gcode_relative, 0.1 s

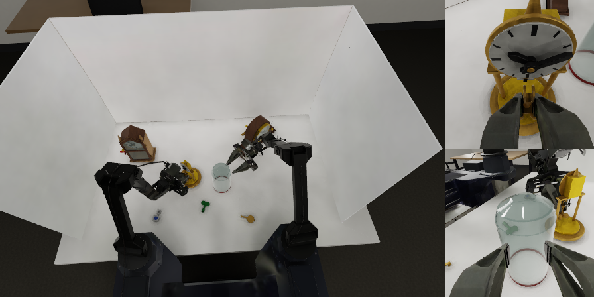R 339 -77 121, -50 83 -25, 86 51 -2, 41. L 338 137 61, 60 -55 -57, -67 -74 2, 8. Camera -163 -31 1092, 53 -1 -85, -6 -100 -2

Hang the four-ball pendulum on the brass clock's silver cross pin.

T1 G91 G1 X0.0 Y0.0 Z0.0 A0.0 B0.0 C0.0 S39.6
T2 G91 G1 X-0.3 Y0.1 Z-0.3 A0.0 B0.0 C0.0 S0.0
